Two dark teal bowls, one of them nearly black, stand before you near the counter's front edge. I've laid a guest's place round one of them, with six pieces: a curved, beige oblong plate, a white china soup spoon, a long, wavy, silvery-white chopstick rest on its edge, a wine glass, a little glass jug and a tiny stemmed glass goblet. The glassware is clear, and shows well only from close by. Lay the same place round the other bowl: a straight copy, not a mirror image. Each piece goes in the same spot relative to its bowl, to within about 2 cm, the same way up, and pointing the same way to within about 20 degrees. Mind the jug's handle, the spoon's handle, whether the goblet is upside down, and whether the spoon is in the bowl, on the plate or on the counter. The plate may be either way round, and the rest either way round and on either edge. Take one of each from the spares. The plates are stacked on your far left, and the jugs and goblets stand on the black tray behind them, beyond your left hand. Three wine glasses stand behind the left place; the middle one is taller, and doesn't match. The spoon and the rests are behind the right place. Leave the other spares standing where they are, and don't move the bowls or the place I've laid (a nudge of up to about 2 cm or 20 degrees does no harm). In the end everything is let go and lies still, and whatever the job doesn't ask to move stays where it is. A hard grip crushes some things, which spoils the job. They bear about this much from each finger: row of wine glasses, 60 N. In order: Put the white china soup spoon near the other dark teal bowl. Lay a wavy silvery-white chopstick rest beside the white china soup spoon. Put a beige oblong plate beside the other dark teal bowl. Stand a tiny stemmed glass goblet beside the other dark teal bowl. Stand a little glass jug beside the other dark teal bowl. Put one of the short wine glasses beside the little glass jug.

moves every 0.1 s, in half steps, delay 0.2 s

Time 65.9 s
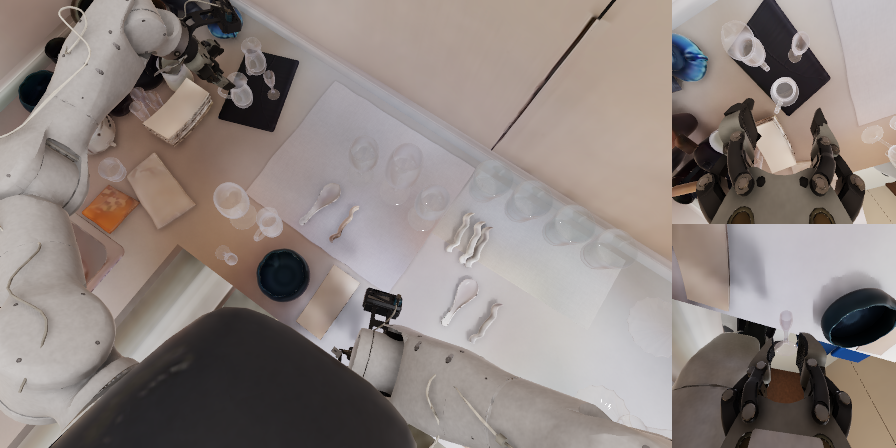C575 R520721242501600499597499474031e562593221 L441708393535592520549500413071e392647307

hold
hold
hold
R500502500 L505516504
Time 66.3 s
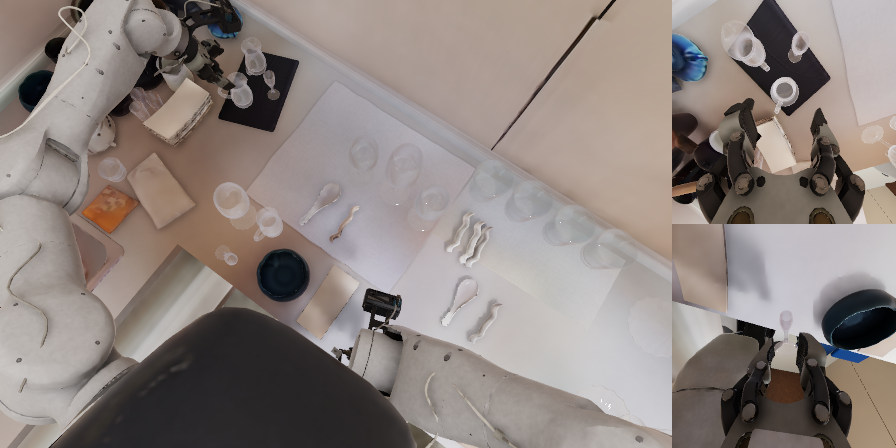C575 R520721241500600499597499474031e562594221 L441708393535592520549500413071e393648307

R500504500 L510532507
R500502500498500501521 L516554508
R500502500498498501521 L521562512
R500500500500500500517 L521564509
L521558509
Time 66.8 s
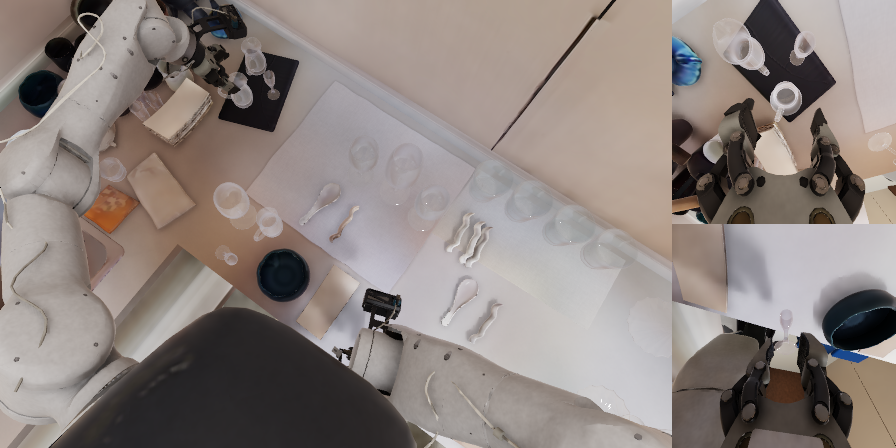C575 R520722242500600499597500474049e562594221 L444719395535592520549501413071e398650308

R500484497 L515542507
R500466500 L511528505
R501444504 L505512504500500500460
R502434506 L503504500500500500460
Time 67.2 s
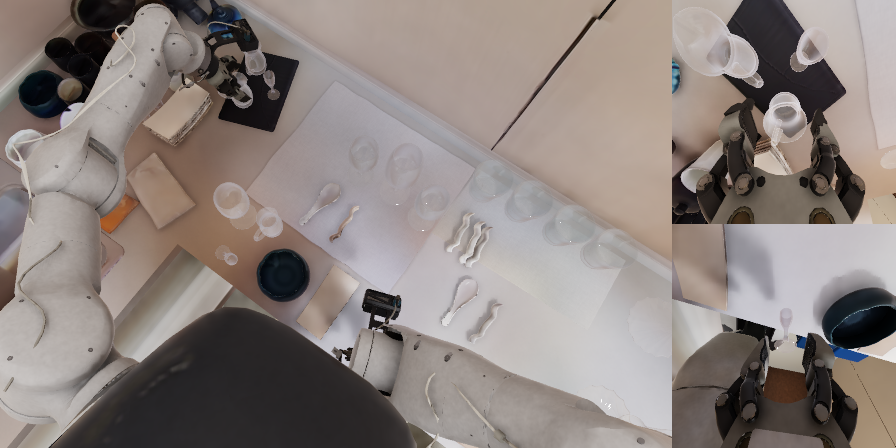C575 R520719241500600498597499474051e562591219 L446727397535592520549501413071e404653309

R503426508 L501498502502500499468
R502424506 L501498502500500500477
R502440506 L500498500500500500477
R502470506 L501486502500500500477
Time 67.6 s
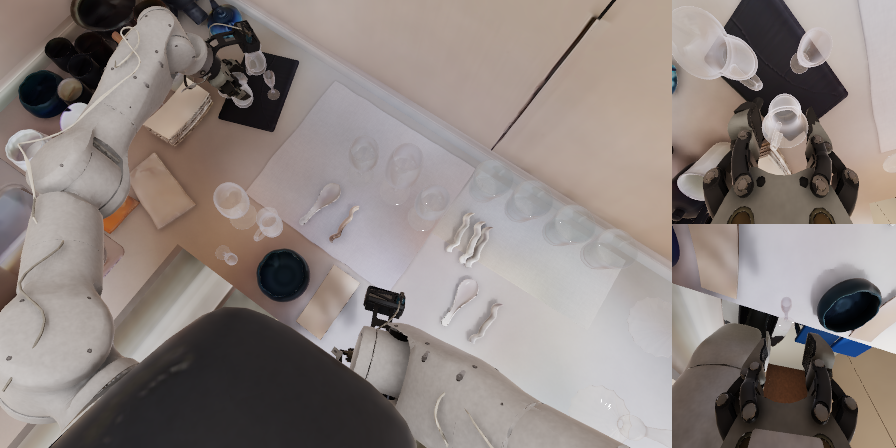C575 R520704241500600498597499474051e561583211 L446728397535592520549501413052e405653310

R502490503 L503476500
L502464503
Re487490499 L502462503
Re486488501 L501464504
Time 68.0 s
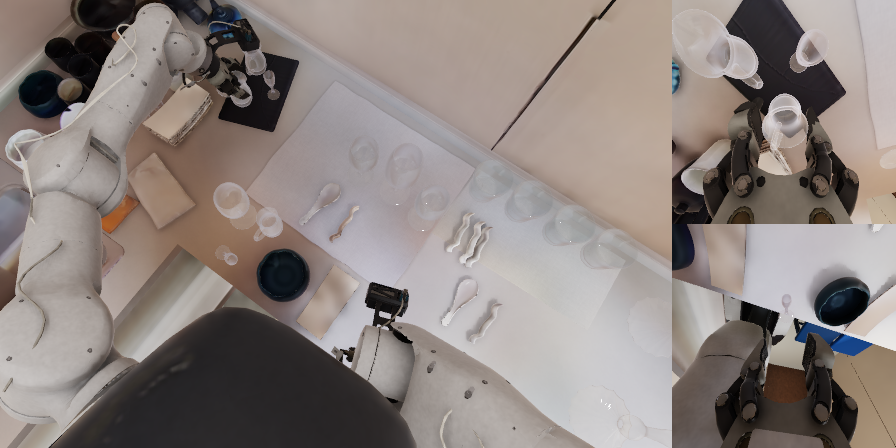C575 R520702242500600499597500474051e561580207 L446723396534592519549500413052e403652310

L501478502
L502482503
L501482502
L501480502
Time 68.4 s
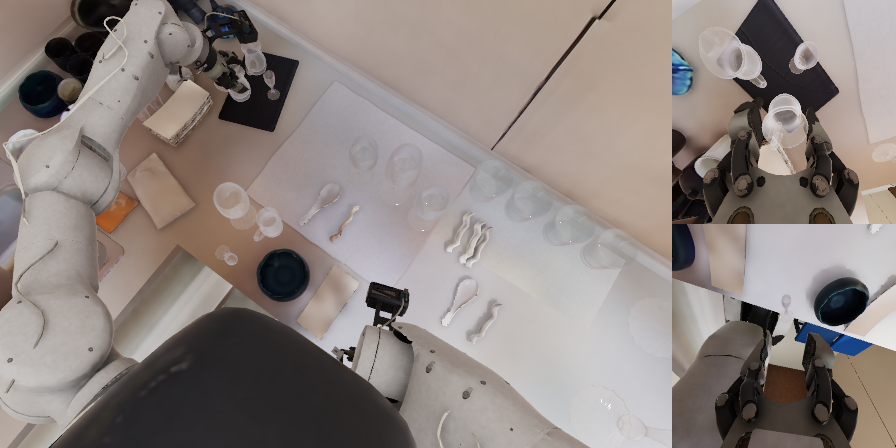C575 R520701242500600499597499474051e560579207 L446720396534592520549501413052e402651310

L502478503
L501480502
L501480504
L501486504
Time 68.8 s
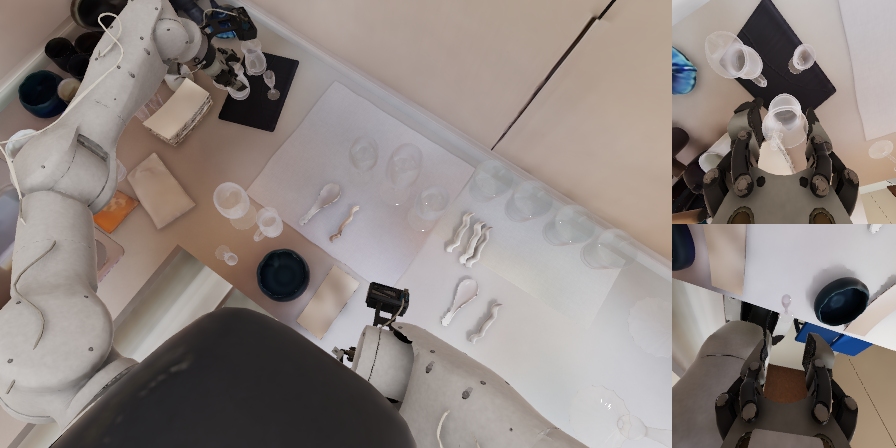C575 R520701242500600499597500474051e559579207 L446717396534592520549501413052e401650310

L501490502e493490500
L500496500e493490500
hold
hold
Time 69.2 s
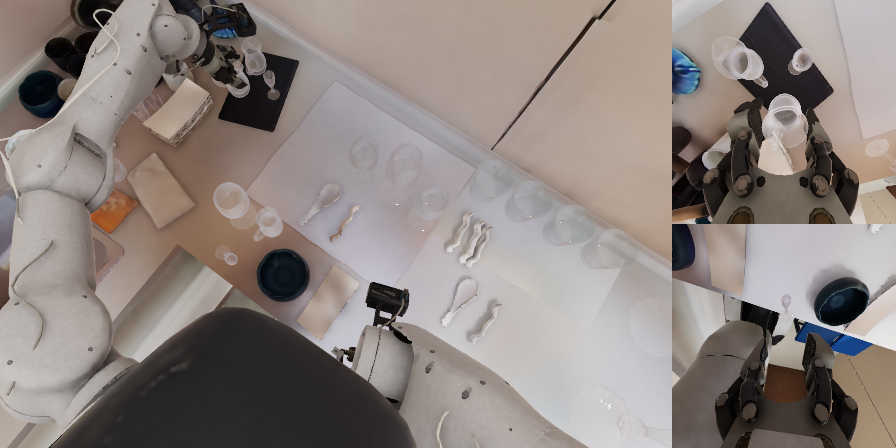C575 R520701242500600499597500474051e559579207 L446715396534592520549501413052e400649310

L501496502
hold
hold
hold
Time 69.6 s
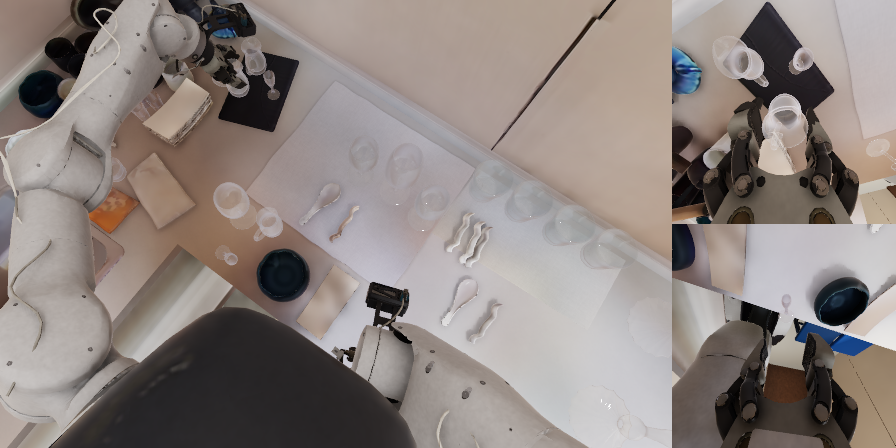C575 R520701242500600499597500475051e559578206 L447715396534592520549501413052e398648309

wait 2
R511498512504494499500 L511494487
R523496525509490499500 L520490473500502500490
R536492543515490497500 L530486453500508500490
R545490552518488497500 L534484445501508502490
R547490555518486497500 L538484440501508502490
R550490555518488497500 L540486439500508500490
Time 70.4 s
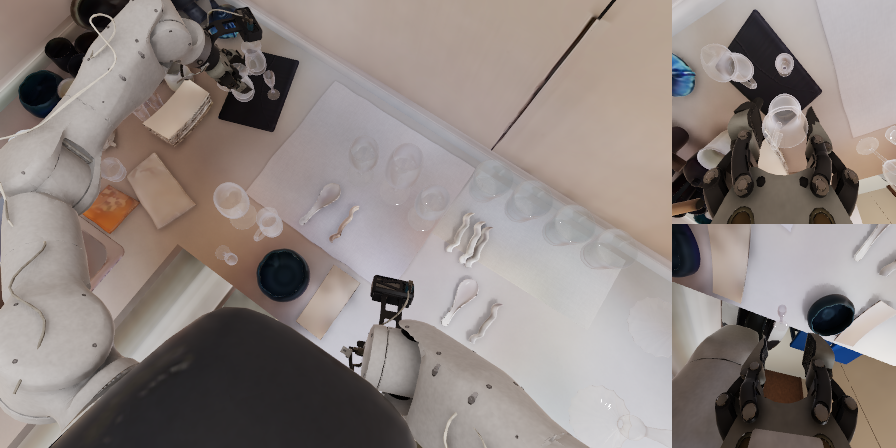C575 R526700249501600507599500484051e560578204 L452712389535592520547501412052e394648307

R550490555522486499500e531512475 L540488439500506500490
R549490554524484500500e538516470 L540490439500506500490
R545492552521484502500 L541494438498508501490
R548492552520486500500 L540496439498508501490
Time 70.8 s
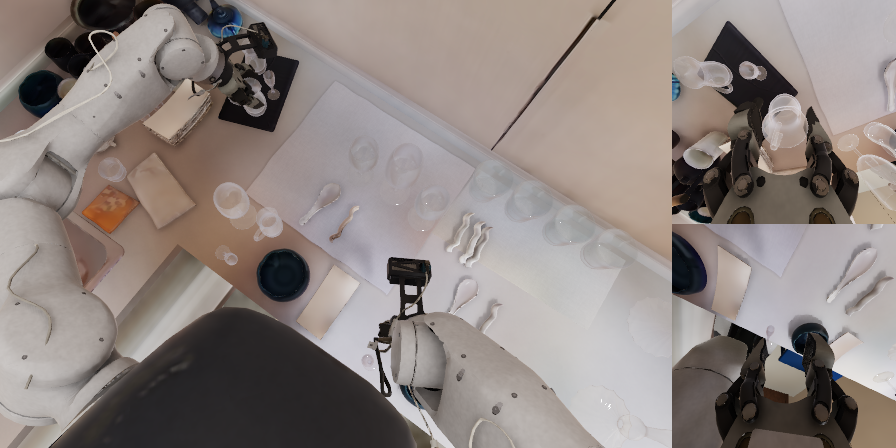C575 R535698259501597522600500496051e564579200 L460709377536592519543501410052e388647305

R550492552520486500500 L541496438500508500490
R550492552520486500500 L539498437500508500490
R550492552520486500505e533524481 L540500436500508500490
R550492552521486502505e538530480 L541502438500508500490
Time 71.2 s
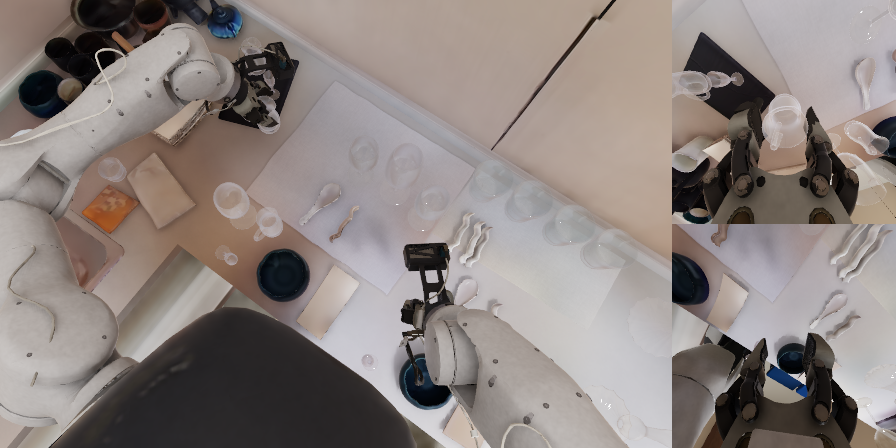C575 R546696271497593537599499510052e569582196 L470707364537591517538501408052e386647303

R548492552521486505516 L541504438498508501490
R550492552519488506514 L540504439498508501490
R550492552519488506522 L543502437500508500490
R552492551519486506515 L543502437500506500490
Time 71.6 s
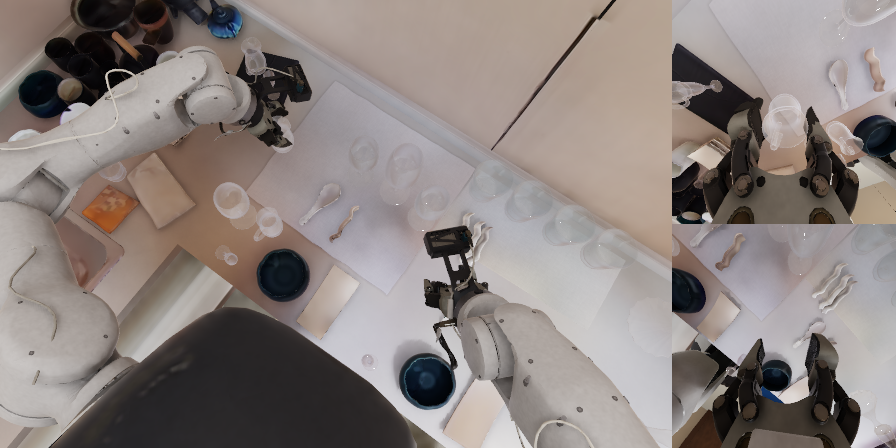C575 R553695280490587548598500521067e574586194 L477707353537592515535501406052e386648303

R552494551519486506523e536544491 L545504436500508500490
R555494552521486505516e537550493 L543504437500508500490
R550494552522484506523 L543504437500508500490
R550494552522484506515 L543502437500508500490
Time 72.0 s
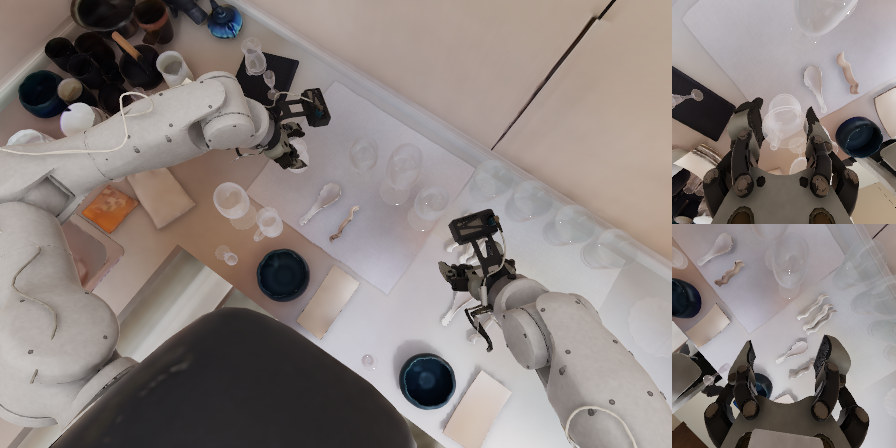C575 R562693291480579558594499533094e579593194 L486707341538592514531501405052e388650303

R552494551517488507509 L543502437500508500490
R554494550515490507500 L544500438500508500490
R553494553517488507500e518556521 L546500437500508500490
R550496552517486507500e517564527 L546498437500508500490
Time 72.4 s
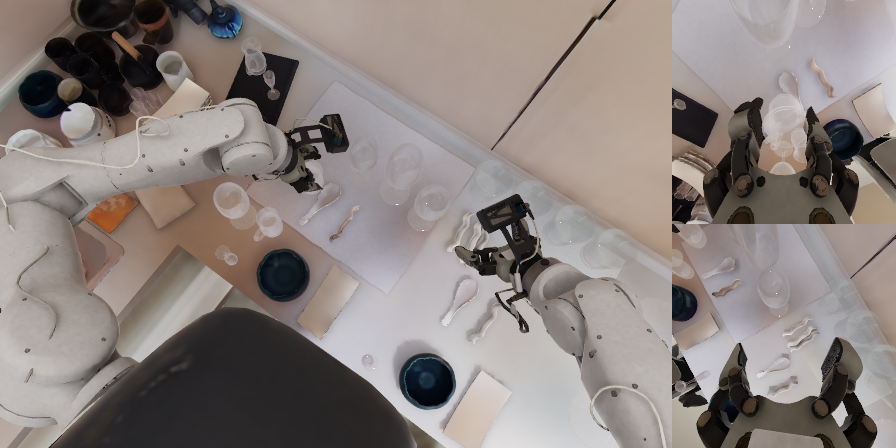C575 R572690301470570565590499543109e583601196 L494708329538592512527501404052e393654304

R535500531509494506500 L545500436499508498490
R515504511 L544500438499508498490
L544500438500508500490e539504513
L546498437500506500490e543500516
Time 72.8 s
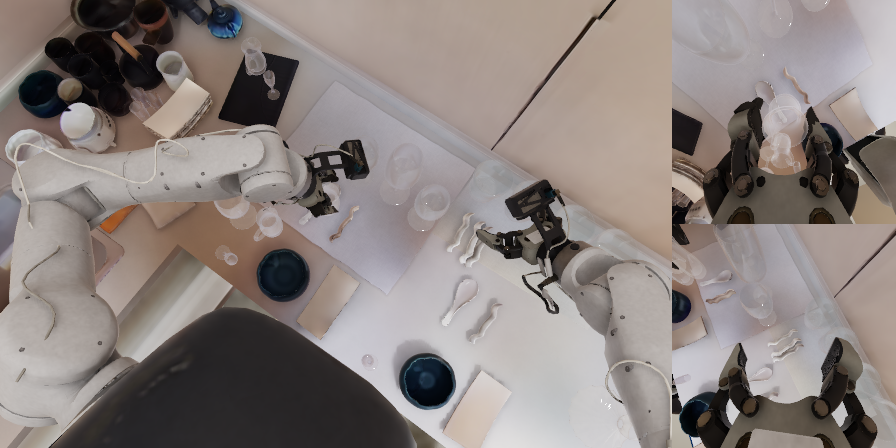C575 R578690307463564567587499549109e585608199 L502708317539592510523501403052e399657306

L544498438500508500490
L544500438500508500490
L544500438502508499490
L545498436502508499490e551496512
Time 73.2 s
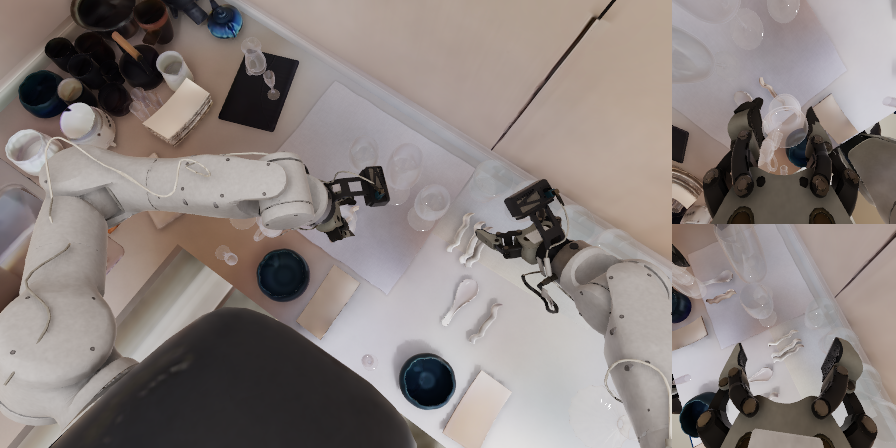C575 R578690307463564567587499549109e585609199 L511708305539592508519501402052e408658308

L545500436500508500490e554490513
L545498440500510500490
L544502441500508500490
L544504441500506500490
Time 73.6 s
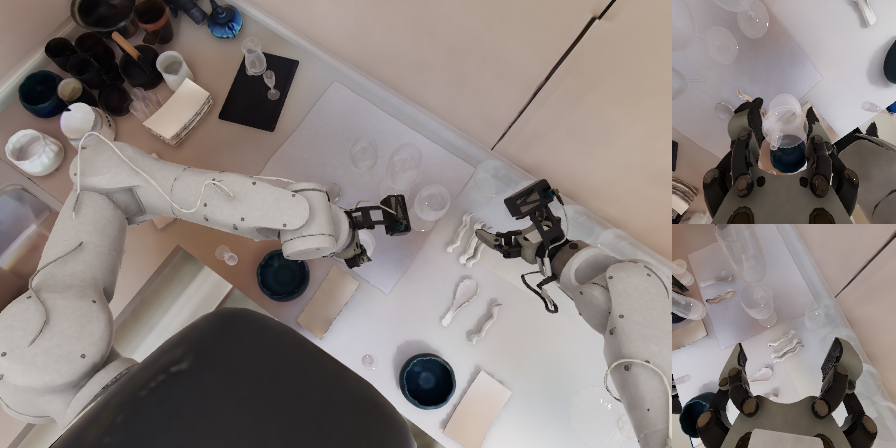C575 R578690307463564567587499549109e585609199 L519708292539592506514501401052e419659309

L544506438500508500490e561488505
L544506438500508500490e562482504
L543508444503508500490
L544510441502506499490
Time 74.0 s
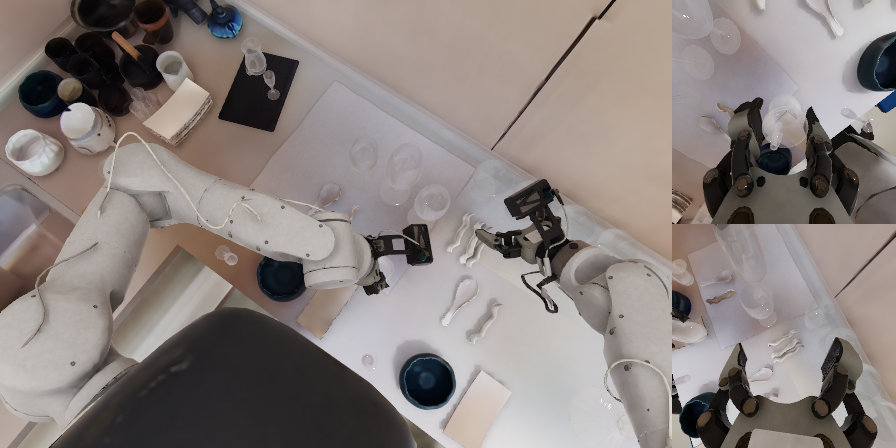C575 R578690307463564567587499549109e585609199 L528709280539592504509501400052e430660308

L541516441500506500490
L541518441500506500490e559492487
L542522442500506500490e561490485
L542522445503508500490
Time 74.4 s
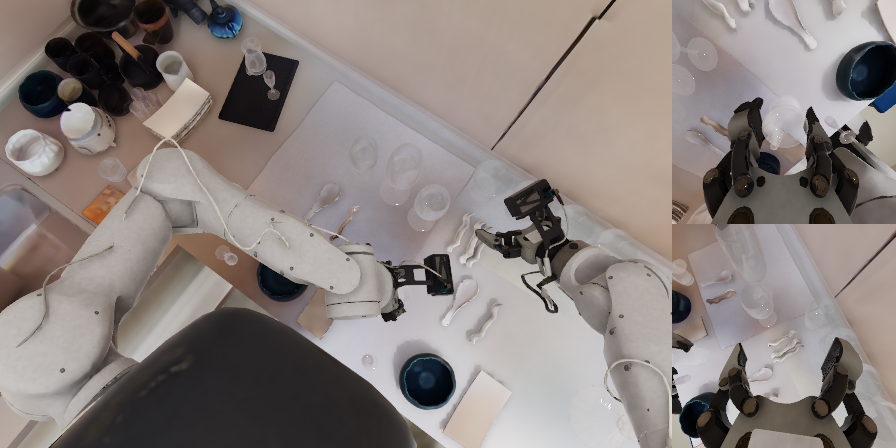C575 R578690307463564567587499549109e585609199 L536711268540592503506500400052e442660306

L534532451
L528536460500504500490
L516530474
L508530487
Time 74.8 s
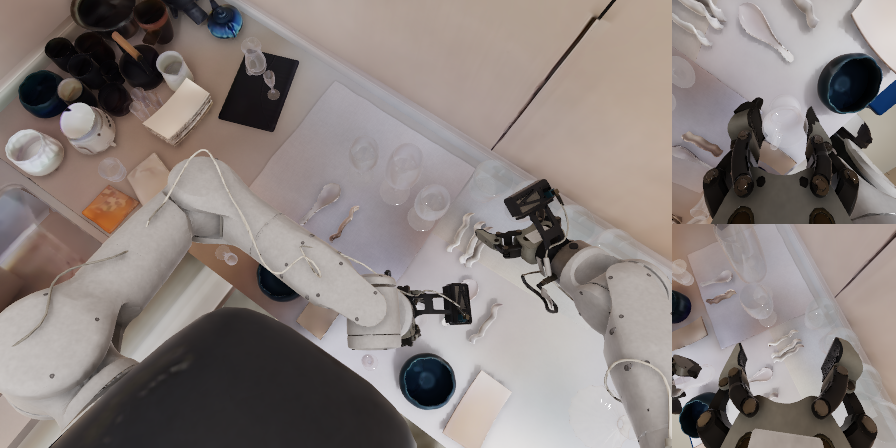C575 R578690307463564567587499549109e585609199 L543717259540592502502501400052e451660302

L505532496
L499532498
L500524497
L500520497
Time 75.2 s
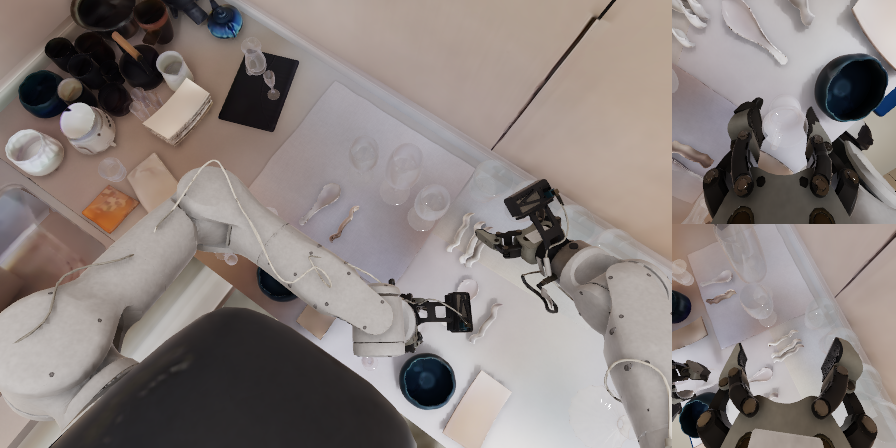C575 R578690307463564567587499549109e585609199 L544722257540592502501501400052e452663300

L500514497
L502512499
L502514499
L500510497
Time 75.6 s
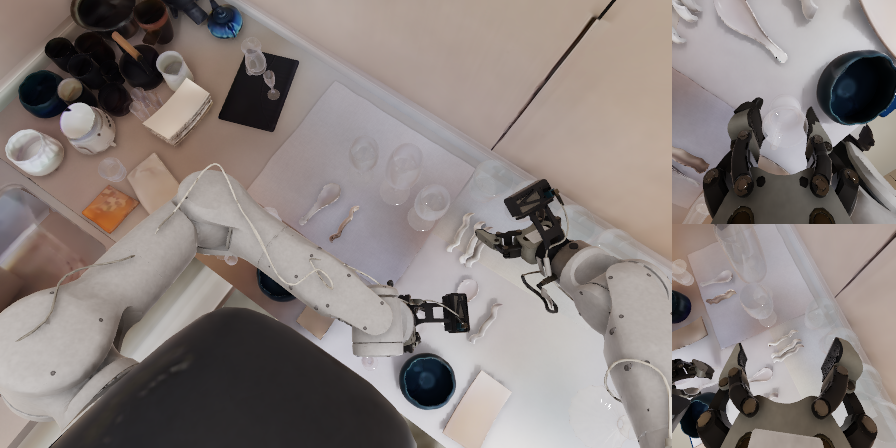C575 R578690307463564567587499549109e585609200 L544725257540592502501501400052e452664299

L500512497
L502514499
L502510499
L500504497
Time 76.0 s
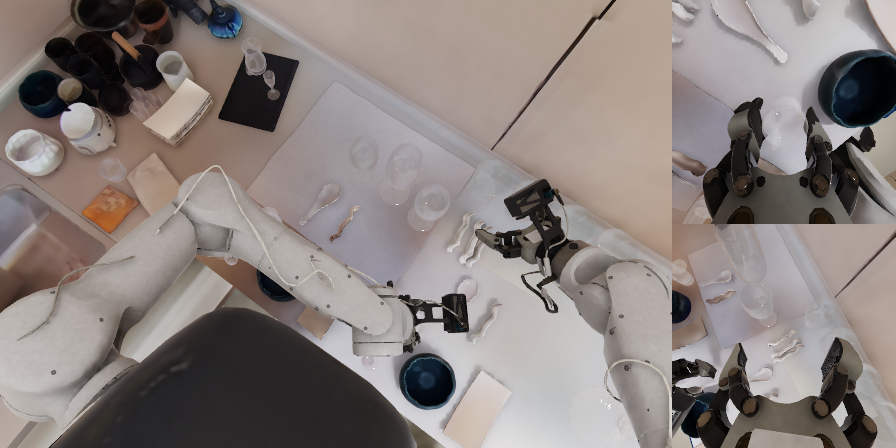C575 R578690307463564567587499549109e585609200 L544728257540592502501501400052e452665299

hold
hold
L502500499500502500523
L502502499500502500523
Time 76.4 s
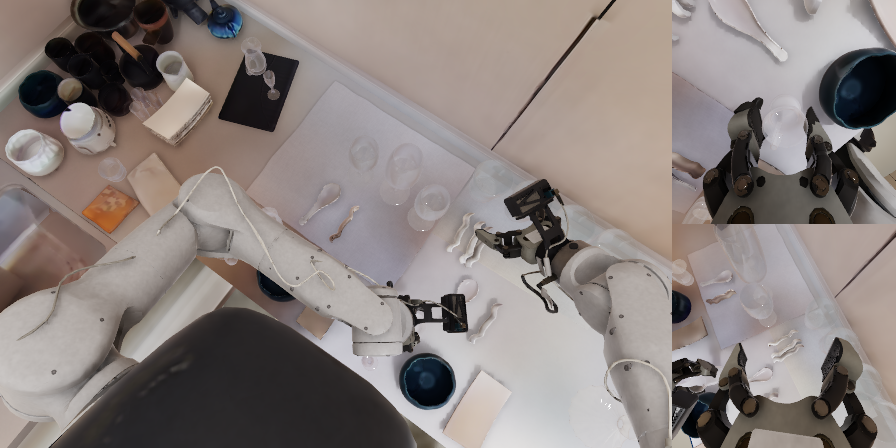C575 R578690307463564567587499549109e585609200 L544728257540592502501501400052e452665299

L502502499500500500519
L500500500500500500505
hold
hold
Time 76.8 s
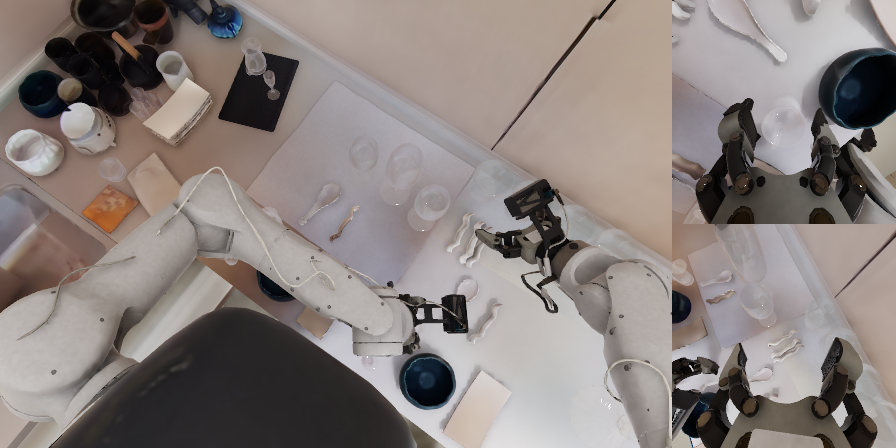C575 R578690307463564567587499549109e585609200 L544728257540592501501501400073e452665299

hold
L500500500500510500500
L499500498500520500500
L500500503500528500500
L500500503500534500500
L499500506500536500500
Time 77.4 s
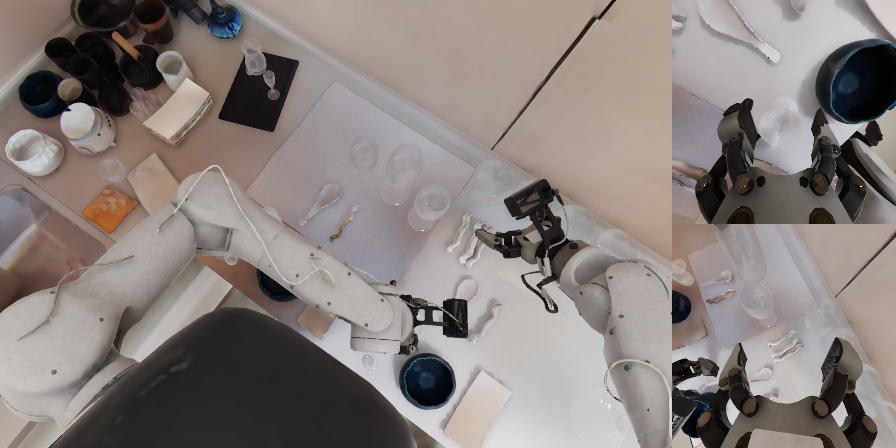C575 R578690307463564567587499549109e585609200 L544728256540592495486501401073e451664300

L499500506500538500500
L499502506502538499500
L499500506502536499500
L498502504501536502500
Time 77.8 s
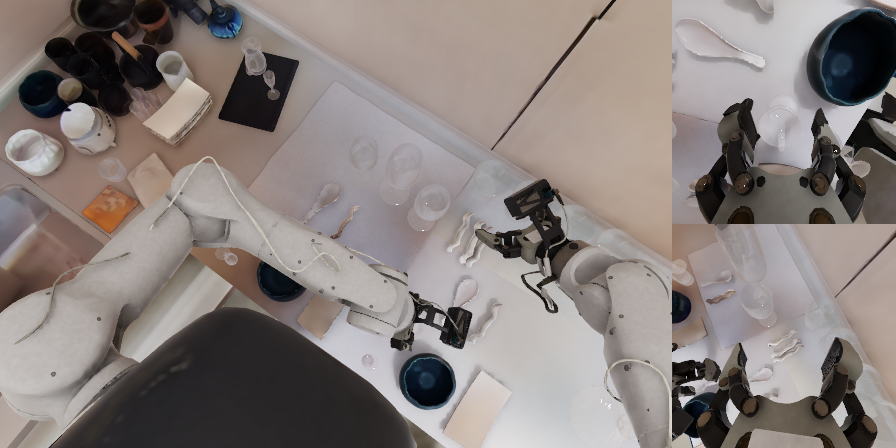C575 R578690307463564567587499549109e585609200 L544728255537591484459501409073e451661302

L502500506501536502500e507492500
L502500503500538500500e510494497
L501500502500538500500
L501500504502536499500
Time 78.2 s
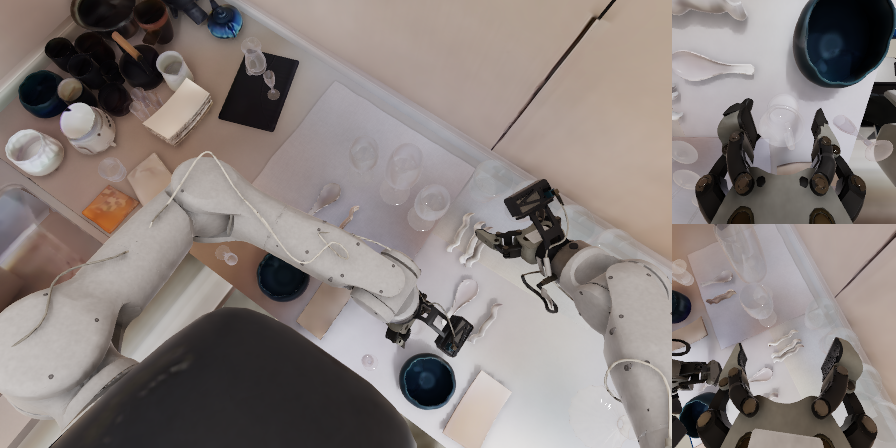C575 R578690307463564567587499549109e585609200 L543728255530592474434500425073e452658303

L501500502502536499500
L501500502502538499500
L502500503500538500500
L501500504501538502500
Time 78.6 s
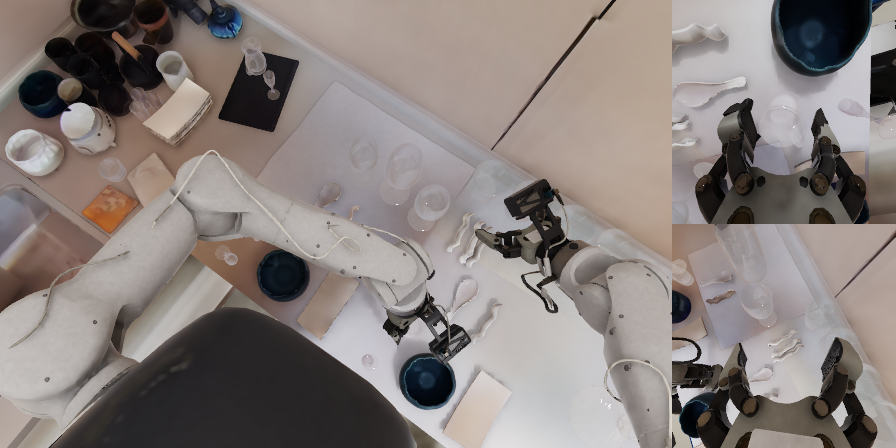C575 R578690307463564567587499549109e585609200 L542728255521591465414501449073e456656302

L501502504503538500500
L504500502502520499460
L504500502500504500460
L501500502500500500466
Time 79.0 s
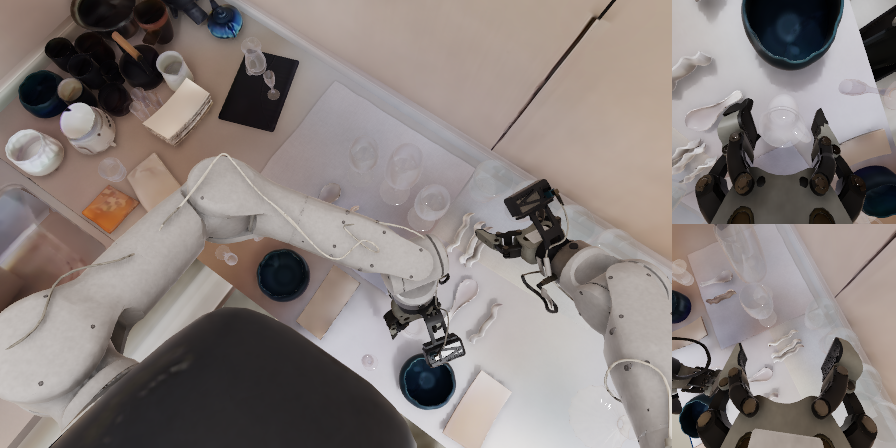C575 R578690307463564567587499549109e585609200 L542728256514592462405501468057e460654301

L500500500500500500477
L500500500500500500477
L500500500500500500477
L500498500500490500490
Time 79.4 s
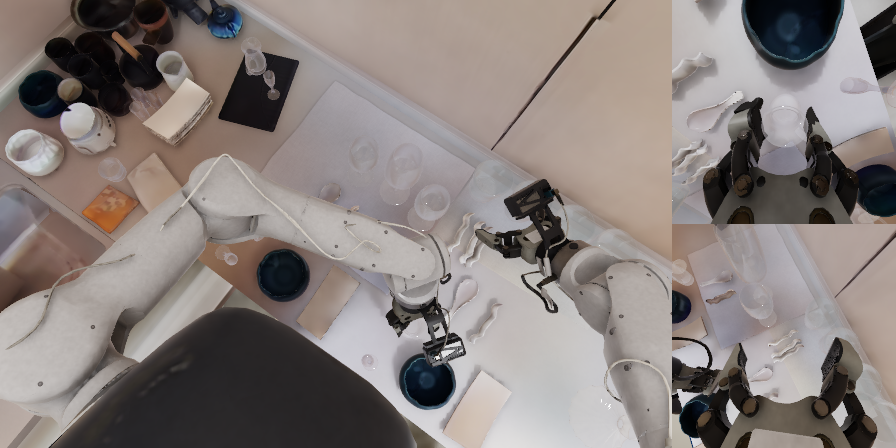C575 R578690307463564567587499549109e585609200 L543728256514592462405501468051e460654301

L501496502500482500490
L500492500500474500490e486490515
L500490497500466500490e483494515
L497494500500466500490
L499496498500466500490
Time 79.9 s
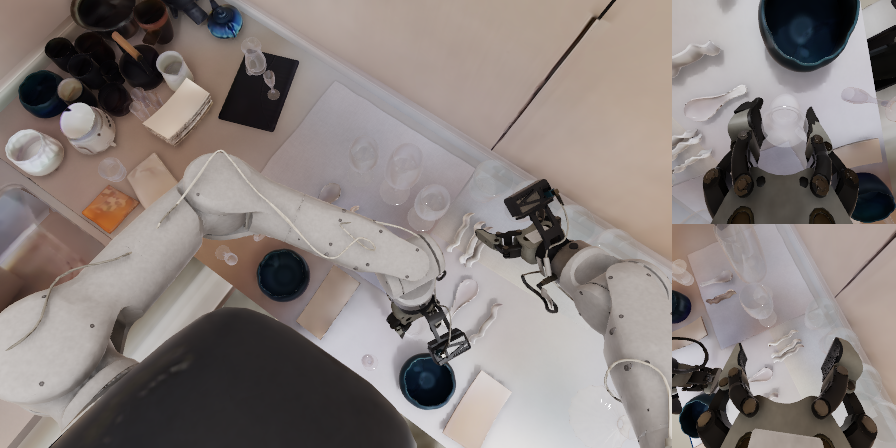C575 R578690307463564567587499549109e585609200 L543727256521592467414501449051e457653303

L498498497498464501490
L501496494497466500490
L499498496497466500490
L499496496499464498490
